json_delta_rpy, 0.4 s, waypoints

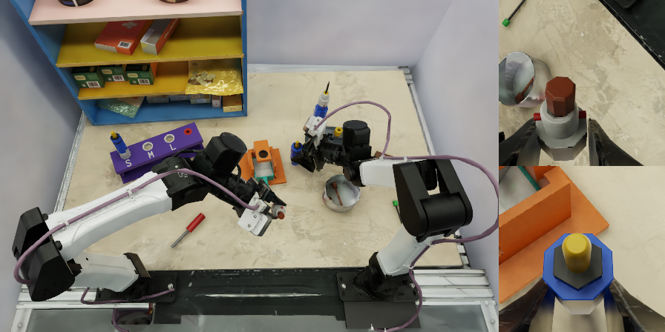R 362 -121 72, 45 81 -37, 88 -47 4, 30. L 123 -42 232, -29 -85 -45, -72 50 -48, 28. Camera -165 22 949, 49 0 -87, -1 -100 0

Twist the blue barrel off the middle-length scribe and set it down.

{"right": {"position": {"x": 24.7, "y": 8.2, "z": -3.5}, "rotation": {"roll": 2.9, "pitch": 0.9, "yaw": -6.9}, "grip": 0.00}, "left": {"position": {"x": -0.2, "y": 0.0, "z": 0.1}, "rotation": {"roll": 0.0, "pitch": 0.0, "yaw": -0.1}, "grip": 0.00}}
